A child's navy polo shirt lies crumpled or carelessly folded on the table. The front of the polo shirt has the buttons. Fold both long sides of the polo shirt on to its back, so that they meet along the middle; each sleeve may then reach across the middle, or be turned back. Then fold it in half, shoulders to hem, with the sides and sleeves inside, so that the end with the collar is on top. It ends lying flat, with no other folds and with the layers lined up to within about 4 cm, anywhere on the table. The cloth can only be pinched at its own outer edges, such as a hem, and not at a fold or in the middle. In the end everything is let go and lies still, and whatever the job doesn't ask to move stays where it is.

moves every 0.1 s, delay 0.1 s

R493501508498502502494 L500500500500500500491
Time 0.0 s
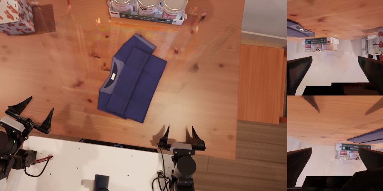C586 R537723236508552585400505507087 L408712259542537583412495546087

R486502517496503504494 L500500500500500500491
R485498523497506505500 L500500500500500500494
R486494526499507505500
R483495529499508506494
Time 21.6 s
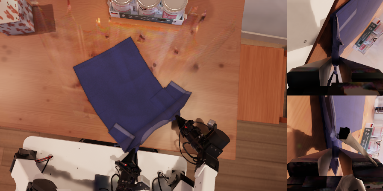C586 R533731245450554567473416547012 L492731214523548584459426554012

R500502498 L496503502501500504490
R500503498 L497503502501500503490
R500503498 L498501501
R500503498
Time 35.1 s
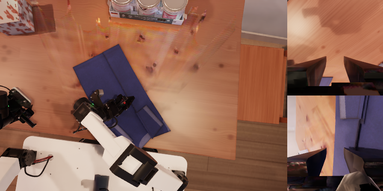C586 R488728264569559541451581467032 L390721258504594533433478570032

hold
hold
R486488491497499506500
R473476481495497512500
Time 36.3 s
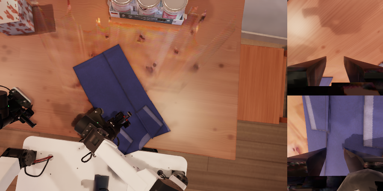C586 R480726244530590532427543447032 L390721258504594533433478570032

R489511472490492521500
R489511474490492521500
R491507484493495514500
R491509491496496510500
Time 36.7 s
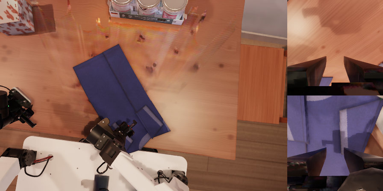C586 R479729233507597522425519437032 L390721258504594533433478570032

R493514492497497508500
R495513493497497507500
R495511497499498505500
R495510500500498503500
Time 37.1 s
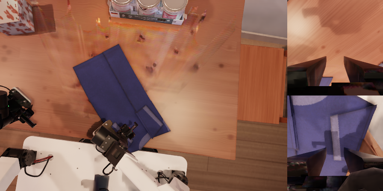C586 R478734230500598518425512435032 L390721258504594533433478570032

R496510500
R496509500
R497509500
R497509500
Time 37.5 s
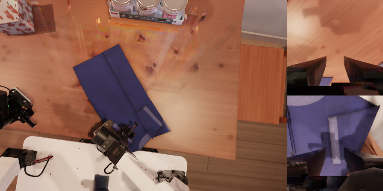C586 R478737230499598519425511435032 L390721258504594533433478570032

R497509500
R497506500
R497503500
R497503500
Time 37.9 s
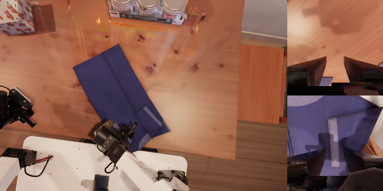C586 R478739230498598519425511435032 L390721258504594533433478570032

R498503500
R498503501
R498503501
R498502500
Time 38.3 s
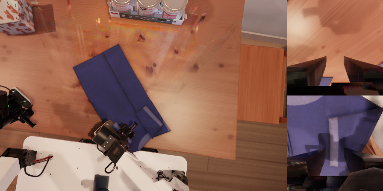C586 R478739230498598519425511435032 L390721258504594533433478570032

R498503500
R498503500
R498503500499500501468
R499503500500500501468
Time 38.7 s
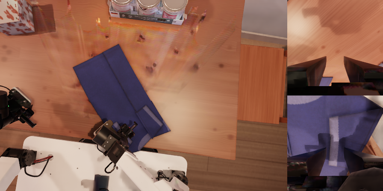C586 R477739230497598518425510434026 L390721258504594533433478570032

R501503499500500500481
R500502498499500500489
R500502498499500500489
R500502498499500500489
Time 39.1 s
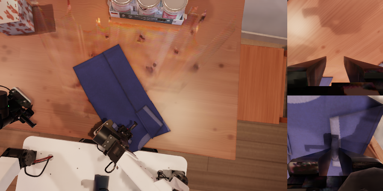C586 R477739231497598519425511435012 L390721258504594533433478570032

R500502498
R500502499
R500502499
R500502498
R500501498
R500502499
R496478496494502497490
R492455493490505494490
R495441495490506494490
R505444495490506493490
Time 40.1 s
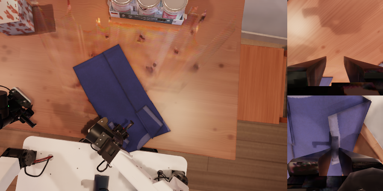C586 R474729231500599514423509437012 L390721258504594533433478570032

R517448501492506494490
R525450507495505495490
R532467512497502497490
R535483515
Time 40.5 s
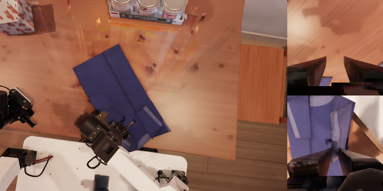C586 R479711233507600505419509442012 L390721258504594533433478570032

R532492516500497500490
R529502515500497500490
R529511516
R527515517
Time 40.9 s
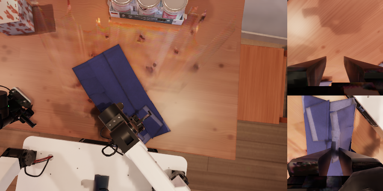C586 R492709239508600503419509442012 L390721258504594533433478570032

R523519516502497502490
R520524515503495502490
R518527514504495502490
R513526513505495503490
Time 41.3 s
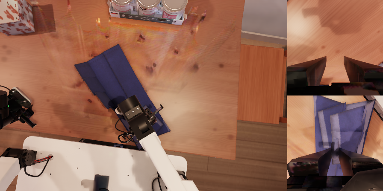C586 R502719244508600503420508441012 L390721258504594533433478570032

R508523510506495504490
R504519508506495504490
R501512507505496504490
R500509506504497504490
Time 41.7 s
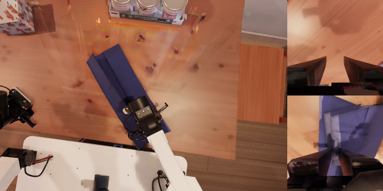C586 R506728246505600508422509438012 L390721258504594533433478570032

R499508504504497504490
R498508503503497503490
R498506503503498503490
R498505503503498503490
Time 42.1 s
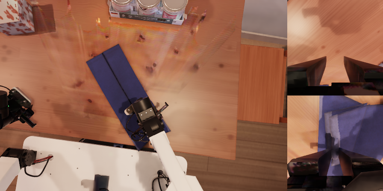C586 R506732247503599511424509436012 L390721258504594533433478570032

R498505503503498503490
R498505503503498503490
R498503503503498503490
R497500502502498503490
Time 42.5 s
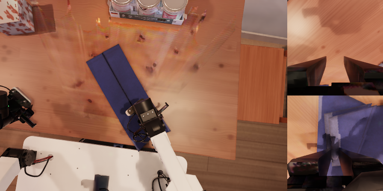C586 R507735247501599514424510435012 L390721258504594533433478570032

R497498502
R497498501
R498498501
R498497501
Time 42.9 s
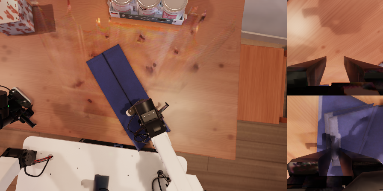C586 R507736247499599514425509435012 L390721258504594533433478570032

R498498501
R499499501
hold
hold
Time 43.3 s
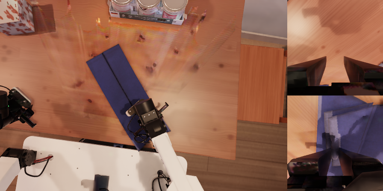C586 R506735247498599515425509434012 L390721258504594533433478570032

hold
hold
R499499500500500500522 L514501496500502499500
R499499500500500500522 L529502493500503498500
R500500500500501500517 L536504490499503497500
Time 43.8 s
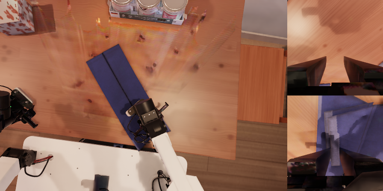C586 R506735247498599515425509434023 L394721258505594533434478572032

L522504493
L522504494500499498500
L528505493500501498500
L535505492500502498500
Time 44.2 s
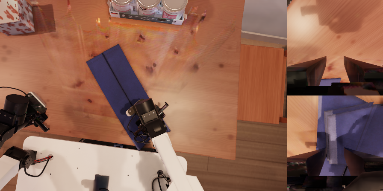C586 R506735248498599515425509434033 L405722255510594532437481575032

L522503495
L523502496500499498500
L529502495500501498500
L537503493500502497500
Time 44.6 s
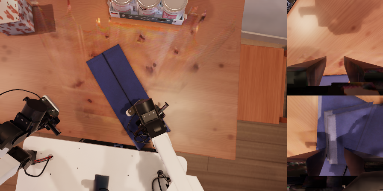C586 R506735248498599515425508434033 L416724252513594531440483578032

L524501497
L524501497501500498500
L529502495501501498500
L537503493501502497500
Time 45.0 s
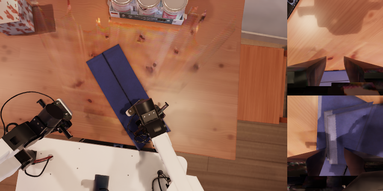C586 R506735248498599515425508434033 L428725249517594529442485580032

L524501497501501497500
L525500498501501497500
L531502496501502498500
L538503494501502497500
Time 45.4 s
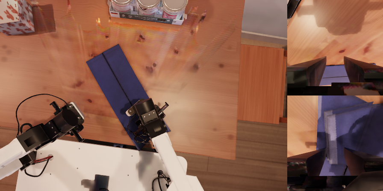C586 R506735248498599515425508435033 L439726246521594528445487583032

L524501497
R502488498501501498500 L524501497501501497500
R504475496502502496500 L530502496501502498500
R506467494502503495500 L538503494501503497500
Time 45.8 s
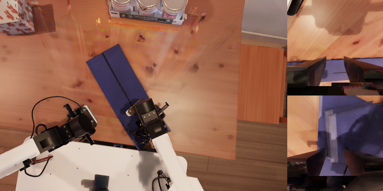C586 R506733248499599516424510435033 L451727243524593526448490585032

R505479494501503497500 L525501497
R515489492500502497500 L524502497501501498500
R524493491501502497500 L530503496501501498500
R531493489501502496500 L537504493501502497500
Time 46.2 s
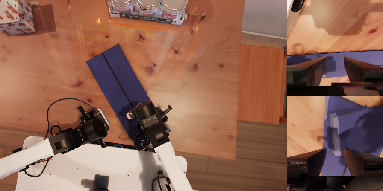C586 R510725246503598519422514439033 L462728241528593525451491587032

R521496492501500497500 L525502497
R522498492501500497500 L525502497501501498500
R528499490501500497500 L531503496501502498500
R535497489501501497500 L537504494501503497500
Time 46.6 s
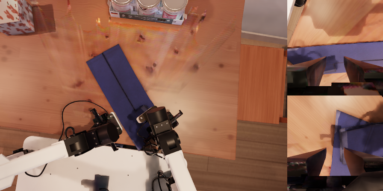C586 R519723242507598520421517441033 L474729238532592524454493588032

R523498492 L525502496
R523499492501500497500 L525502496500502498500
R528499490501500497500 L530504495500502498500
R533497489502501497500 L536506493500503498500
